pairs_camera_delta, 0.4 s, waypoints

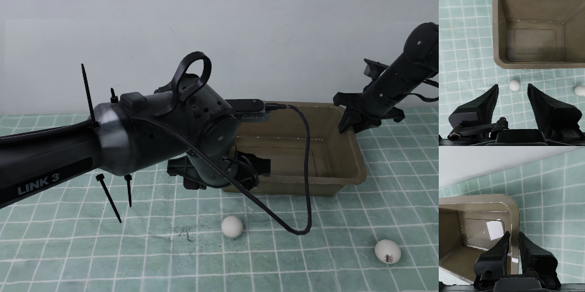R 274 -40 663, -25 52 82, 96 22 16, 15. L 7 56 504, 11 38 92, 99 -1 -12, 55. Camera 547, -2 -68 -73

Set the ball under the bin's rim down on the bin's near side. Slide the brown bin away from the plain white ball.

R: position x=+0 y=+2 z=+1 rotation rx=-1.1 ry=-0.1 rz=+0.0 grip=-5 | L: position x=-44 y=-115 z=+117 rotation rx=-2.5 ry=+6.6 rz=-7.9 grip=+1
